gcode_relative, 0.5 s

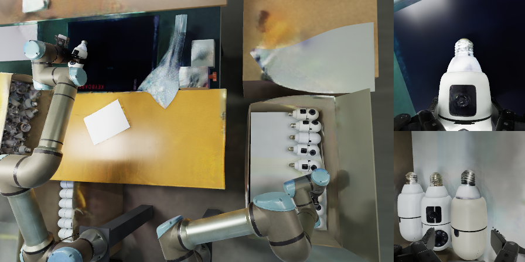R 236 -824 -322, -42 -9 -90, 91 2 -42, 79. L 923 366 31, 23 5 -97, -34 -93 -13, 69. Camera 487 -483 1192, 6 19 -98, 2 -98 -19

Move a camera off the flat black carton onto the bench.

T1 G91 G1 X0.0 Y0.0 Z0.0 A0.0 B0.0 C0.0 S78.7
T2 G91 G1 X0.1 Y-0.2 Z17.1 A0.0 B0.0 C0.0 S28.3
